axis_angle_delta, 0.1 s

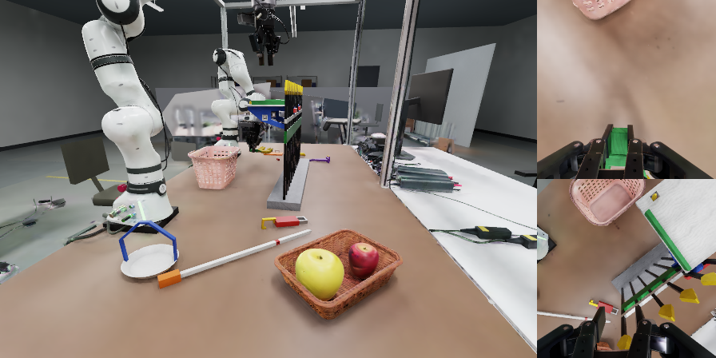R 395 -264 574, 3 4 -100, 63 78 5, 40. L 221 251 120, -10 -20 -98, -85 53 -2, 21. Camera 556 -1301 454, -14 94 -32, 99 14 0

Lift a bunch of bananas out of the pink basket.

right position: 0.0 0.0 0.0; gripper: 4.0
left position: 1.5 0.6 -2.2; rotation: 0.19 0.05 -0.98 5.0; gripper: 0.0
